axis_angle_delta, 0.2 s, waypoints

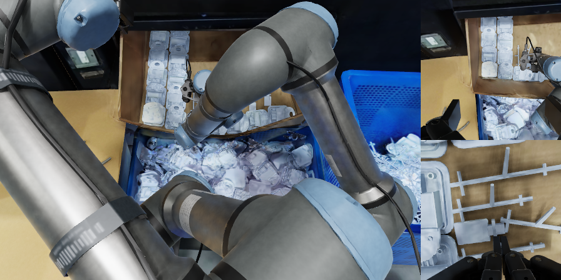R 646 87 -52, 49 -1 -87, 86 -13 49, 3. L 374 281 485, 52 3 -86, 1 -100 -3, 88. Camera -146 22 856, 55 5 -83, 5 -100 -3

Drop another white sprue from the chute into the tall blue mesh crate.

right position: -0.2 0.0 0.3; gripper: 0.0
left position: 0.0 0.0 0.0
